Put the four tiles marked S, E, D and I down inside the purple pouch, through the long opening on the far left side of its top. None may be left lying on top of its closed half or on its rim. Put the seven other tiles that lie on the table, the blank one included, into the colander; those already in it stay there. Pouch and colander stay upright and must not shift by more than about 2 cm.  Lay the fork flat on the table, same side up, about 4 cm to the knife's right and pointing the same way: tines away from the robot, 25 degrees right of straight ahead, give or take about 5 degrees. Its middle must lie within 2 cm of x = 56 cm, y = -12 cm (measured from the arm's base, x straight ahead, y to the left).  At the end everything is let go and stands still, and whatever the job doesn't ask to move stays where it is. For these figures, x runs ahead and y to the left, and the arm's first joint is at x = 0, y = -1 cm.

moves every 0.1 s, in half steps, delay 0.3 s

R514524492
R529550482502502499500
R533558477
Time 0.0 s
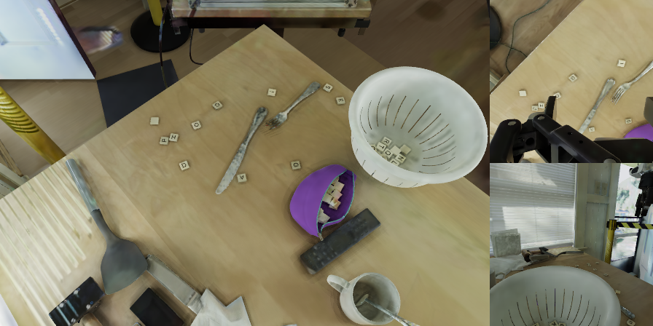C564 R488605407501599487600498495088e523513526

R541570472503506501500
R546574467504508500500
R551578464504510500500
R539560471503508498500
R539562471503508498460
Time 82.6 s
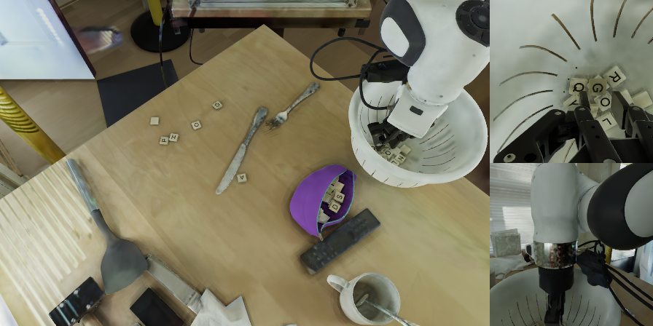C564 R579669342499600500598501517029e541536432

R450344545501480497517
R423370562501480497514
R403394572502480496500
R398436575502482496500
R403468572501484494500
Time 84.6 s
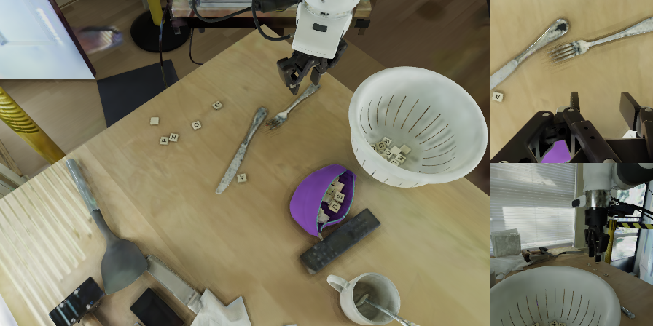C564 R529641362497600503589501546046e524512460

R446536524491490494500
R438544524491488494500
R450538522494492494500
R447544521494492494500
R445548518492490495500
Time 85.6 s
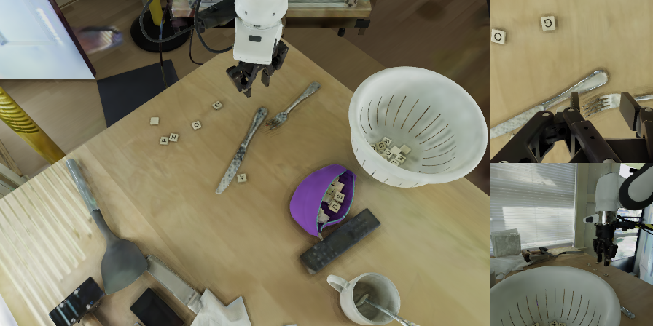C564 R507654371498600502582500557046e518513459

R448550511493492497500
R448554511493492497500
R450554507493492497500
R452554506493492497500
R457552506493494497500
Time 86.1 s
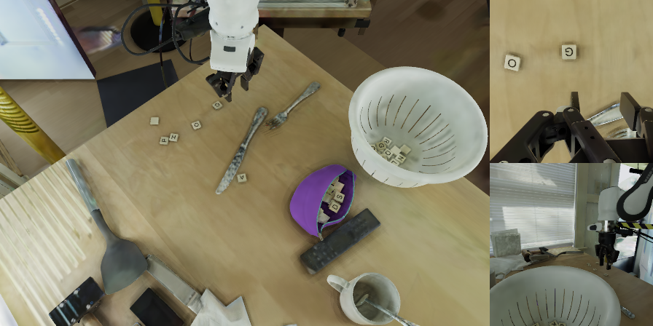C564 R494664375499600503579499562046e514516453

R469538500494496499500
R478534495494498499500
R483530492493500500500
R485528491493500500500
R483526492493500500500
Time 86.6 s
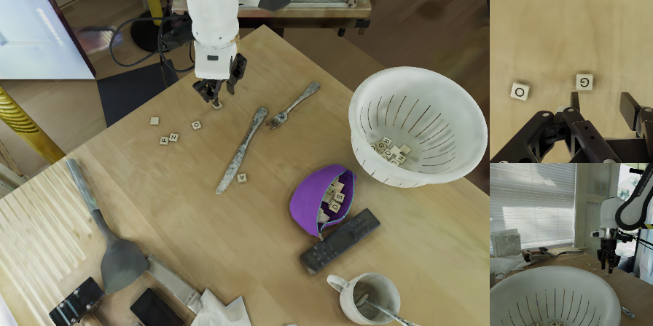C564 R487672378500600503576498565046e510520449

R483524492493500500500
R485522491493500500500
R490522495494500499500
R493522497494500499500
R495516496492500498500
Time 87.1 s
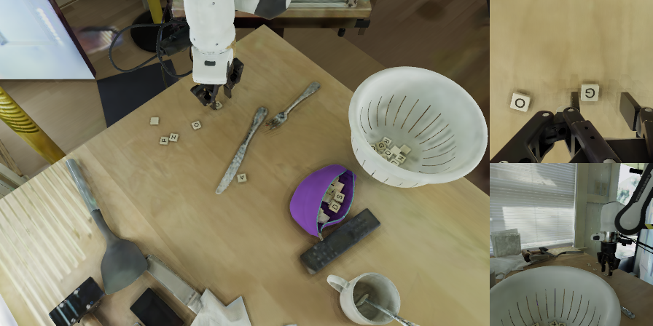C564 R485677379499600503576499565046e508522446

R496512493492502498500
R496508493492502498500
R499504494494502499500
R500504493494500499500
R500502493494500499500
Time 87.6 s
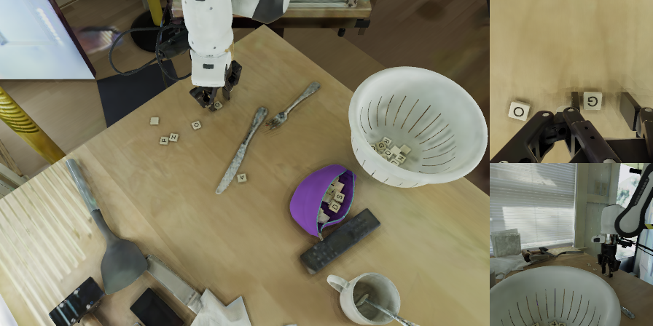C564 R484679380499600503576499566046e508523444

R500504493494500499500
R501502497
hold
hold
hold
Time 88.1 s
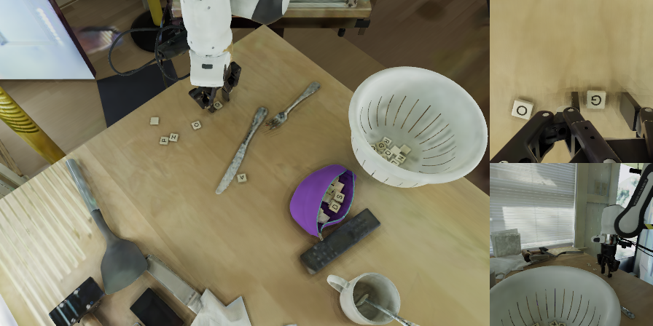C564 R484680378500600501576500565046e507524444

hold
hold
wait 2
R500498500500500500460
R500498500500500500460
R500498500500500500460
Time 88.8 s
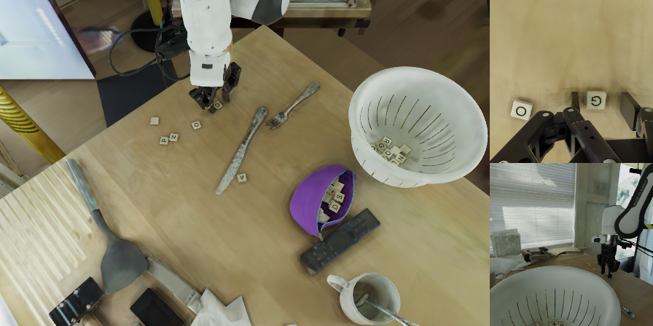C564 R484680379500600500576500565046e507524444

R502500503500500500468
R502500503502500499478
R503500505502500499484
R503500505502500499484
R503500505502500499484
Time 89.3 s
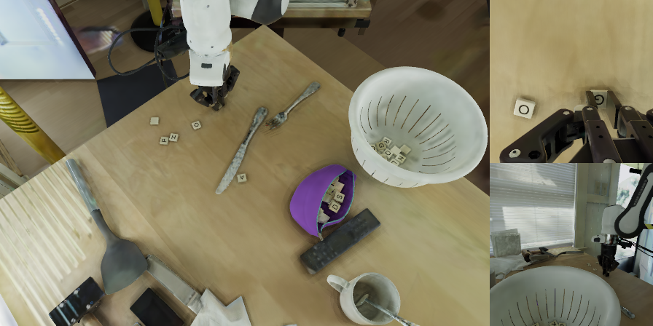C564 R483680378500600499576501565017e507524444

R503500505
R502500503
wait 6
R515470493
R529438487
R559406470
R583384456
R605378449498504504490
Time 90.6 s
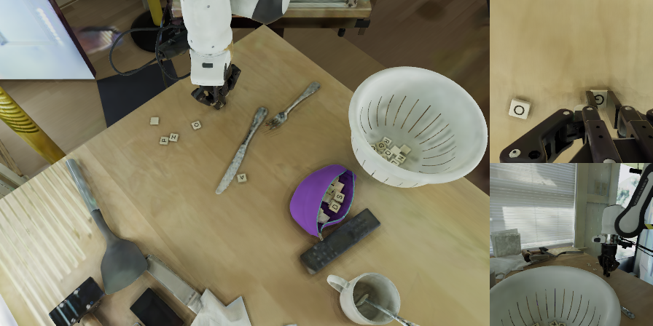C564 R485679379501600501575499566017e508523445

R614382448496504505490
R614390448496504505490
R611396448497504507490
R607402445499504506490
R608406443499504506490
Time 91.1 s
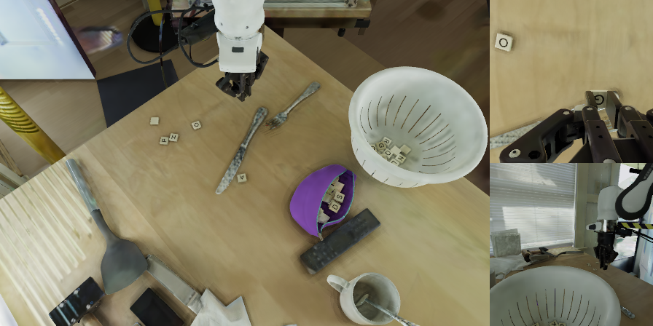C564 R502661372503600501575497566017e515515455

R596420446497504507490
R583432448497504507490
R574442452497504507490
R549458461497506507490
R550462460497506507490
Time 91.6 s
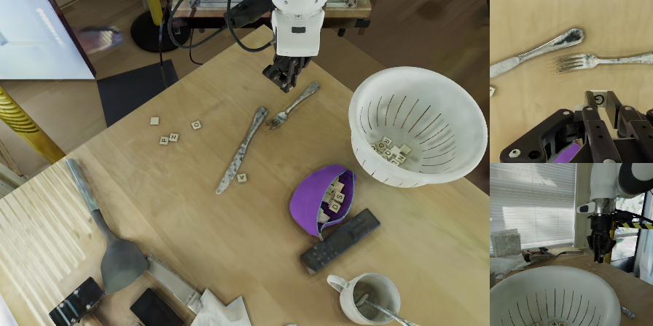C564 R525644365503600501574497567017e522512462

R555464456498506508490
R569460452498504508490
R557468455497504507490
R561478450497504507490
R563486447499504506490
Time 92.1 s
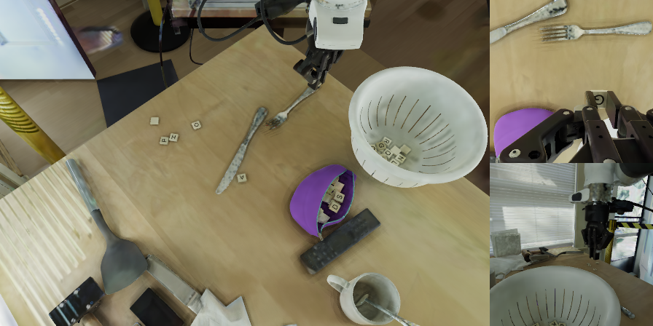C564 R538637361503600501575497567017e524511462

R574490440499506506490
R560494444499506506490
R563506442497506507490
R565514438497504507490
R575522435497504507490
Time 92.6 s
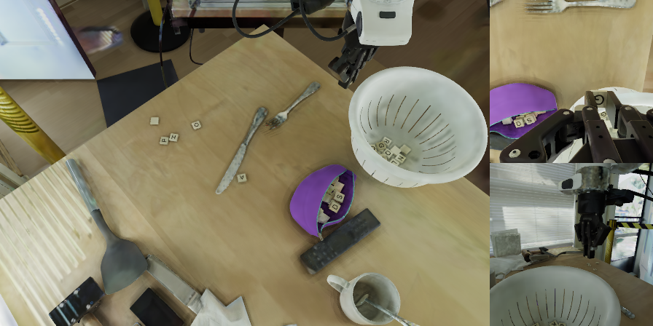C564 R551632357503600501574497567017e527512460

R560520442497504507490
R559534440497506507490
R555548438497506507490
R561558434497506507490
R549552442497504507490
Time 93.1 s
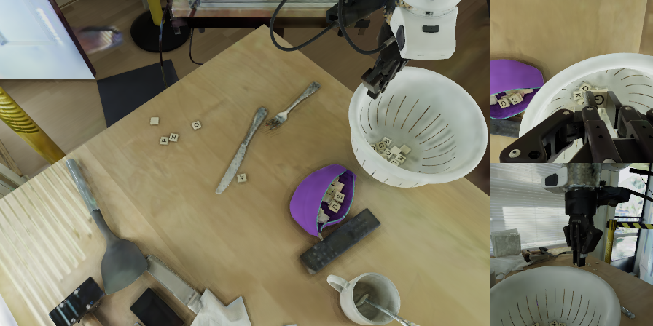C564 R564633351503600501574497567017e530516453

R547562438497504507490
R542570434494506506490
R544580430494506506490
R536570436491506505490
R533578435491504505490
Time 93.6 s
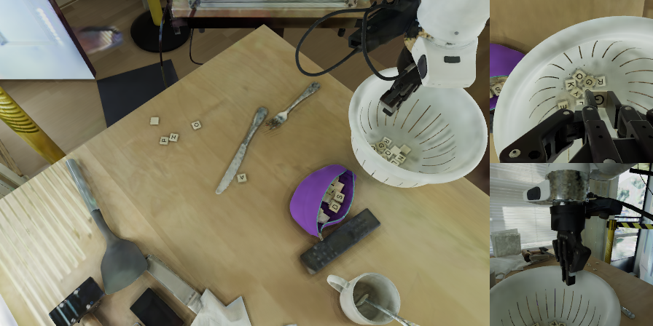C564 R573642347502600503574496567017e534522444

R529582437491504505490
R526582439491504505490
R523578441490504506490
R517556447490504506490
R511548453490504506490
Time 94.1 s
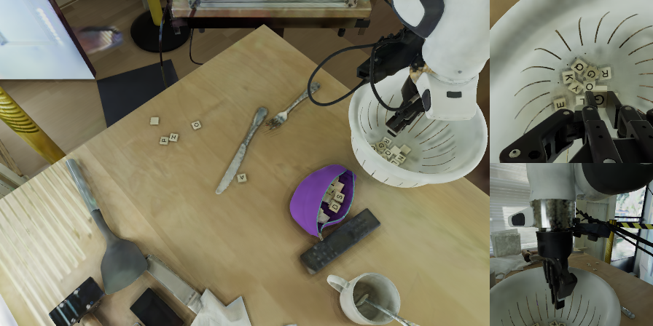C564 R579654342502600504574495567017e537530436

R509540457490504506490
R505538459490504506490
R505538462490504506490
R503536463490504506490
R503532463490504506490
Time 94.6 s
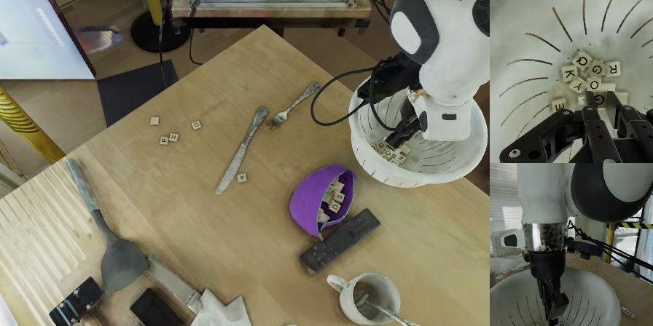C564 R581663339503600504574495567017e539537430

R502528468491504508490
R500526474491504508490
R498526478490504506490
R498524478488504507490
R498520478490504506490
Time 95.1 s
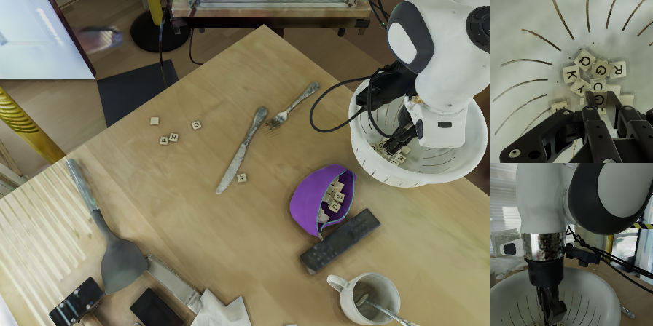C564 R582667338503600505574495567017e539539429

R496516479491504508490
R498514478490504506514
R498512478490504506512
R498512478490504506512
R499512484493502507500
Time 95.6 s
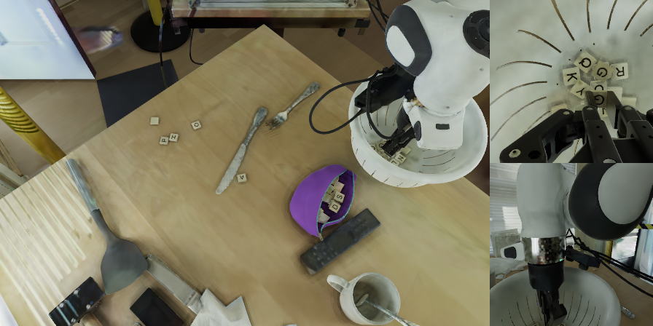C564 R582668338503600504575495566017e540540428

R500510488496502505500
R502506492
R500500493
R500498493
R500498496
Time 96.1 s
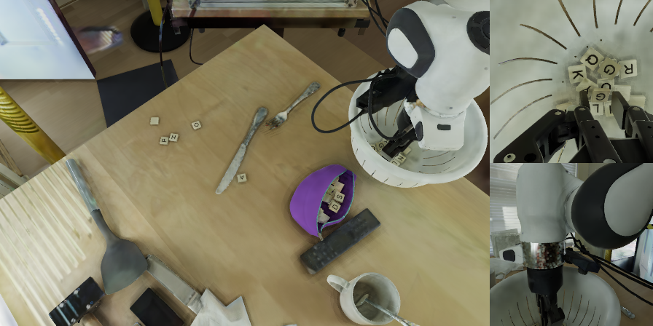C564 R581670337500600501576500566029e541541428

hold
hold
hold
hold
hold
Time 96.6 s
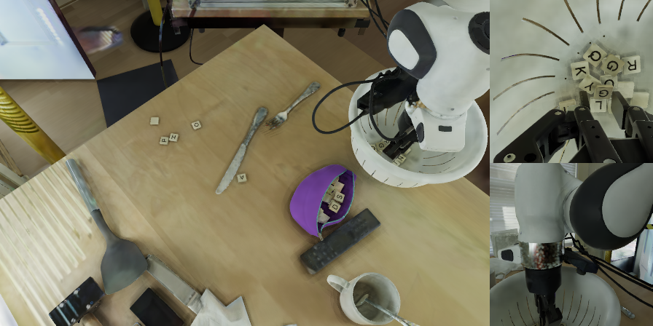C564 R581670335500600500576500565029e541541428

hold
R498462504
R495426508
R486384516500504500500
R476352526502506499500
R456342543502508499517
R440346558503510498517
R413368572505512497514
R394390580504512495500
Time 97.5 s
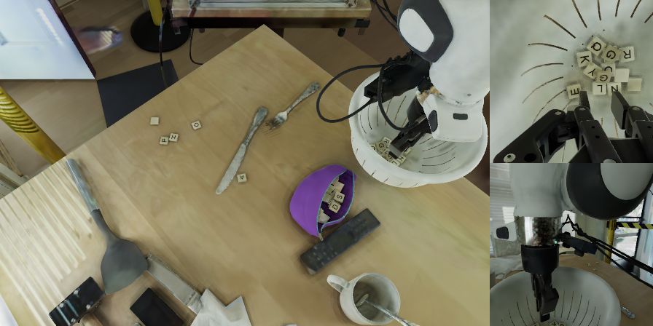C564 R581659334499600498576502565029e541537431

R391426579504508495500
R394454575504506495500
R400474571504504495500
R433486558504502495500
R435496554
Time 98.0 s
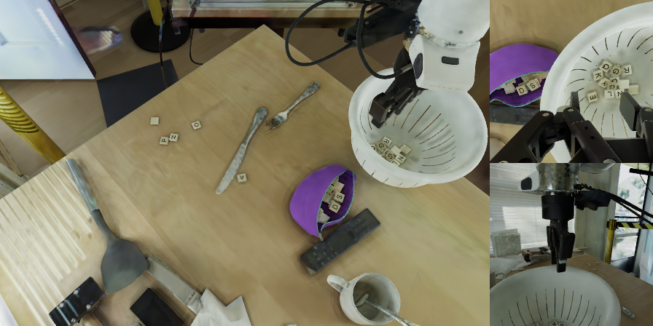C564 R564635339498600498581503558046e533522445

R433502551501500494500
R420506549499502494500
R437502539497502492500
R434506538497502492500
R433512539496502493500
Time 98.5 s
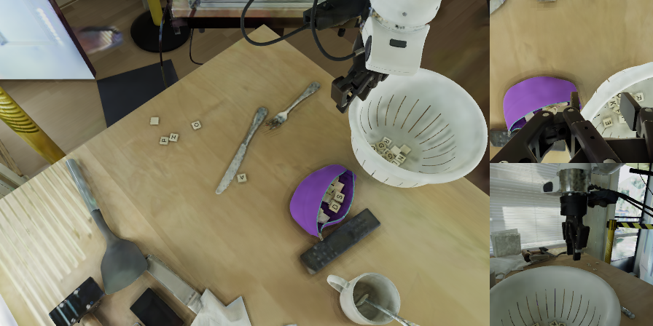C564 R549634346497600501583502556046e528517451

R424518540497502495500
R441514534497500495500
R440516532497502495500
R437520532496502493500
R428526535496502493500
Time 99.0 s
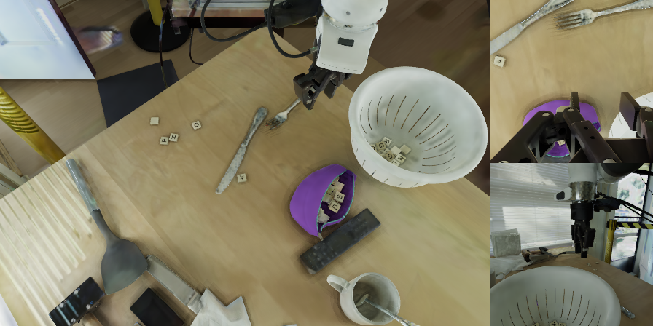C564 R536636350497600501585502553046e525515454

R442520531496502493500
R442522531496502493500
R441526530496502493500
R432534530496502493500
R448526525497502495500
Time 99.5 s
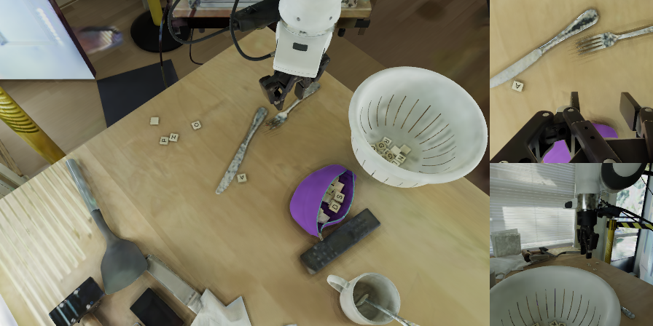C564 R521642353497600502586502551046e522515454

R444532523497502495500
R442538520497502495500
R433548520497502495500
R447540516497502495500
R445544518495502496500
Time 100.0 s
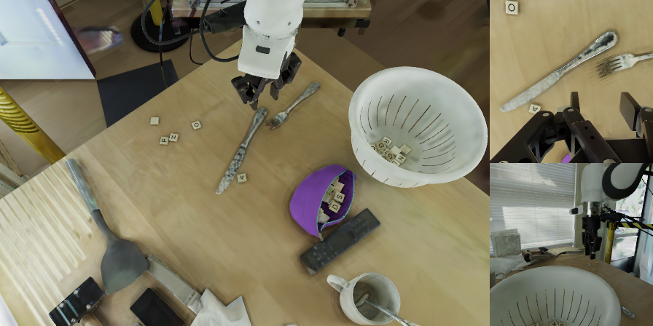C564 R509647357498600502588501548046e519516454

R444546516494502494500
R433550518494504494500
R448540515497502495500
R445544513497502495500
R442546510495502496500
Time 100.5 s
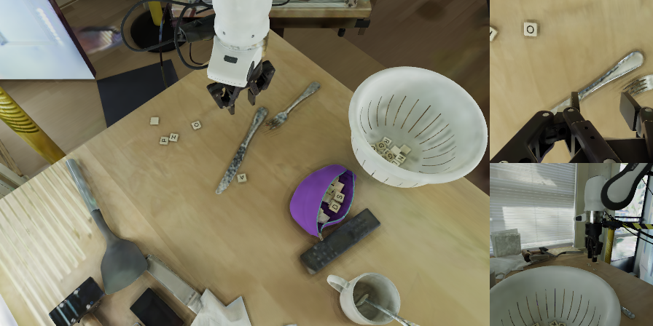C564 R498654359498600502589501546046e516517451

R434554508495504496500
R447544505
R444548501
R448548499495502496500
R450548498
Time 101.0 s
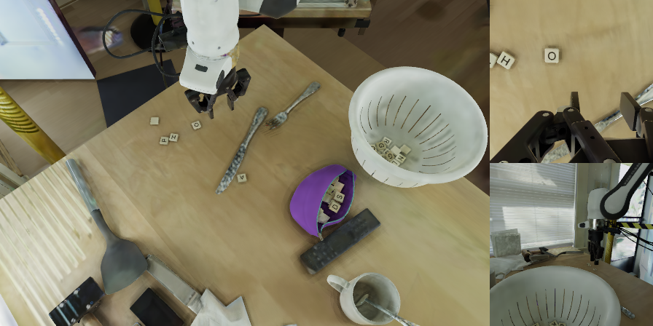C564 R487662362498600501590501544046e512521447

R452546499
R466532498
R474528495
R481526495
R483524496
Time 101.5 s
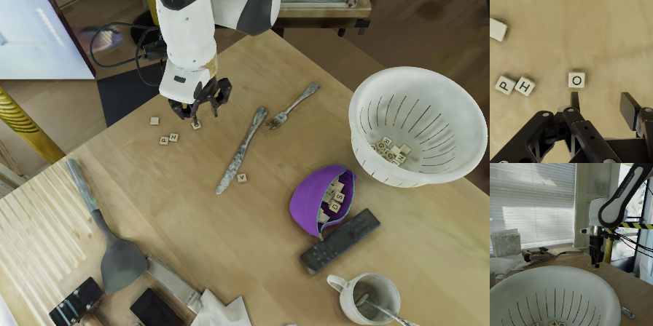C564 R477671363499600502591500542046e507525442

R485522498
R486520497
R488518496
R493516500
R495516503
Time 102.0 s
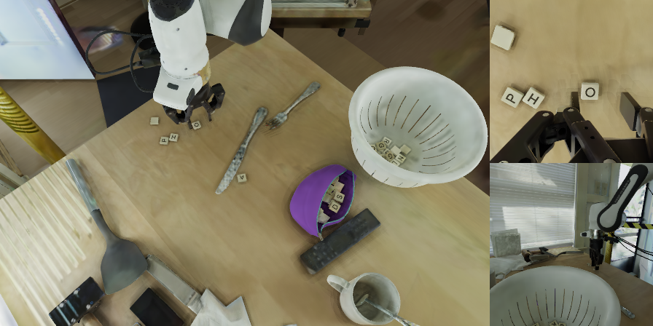C564 R473676363499600502591500542046e505529439

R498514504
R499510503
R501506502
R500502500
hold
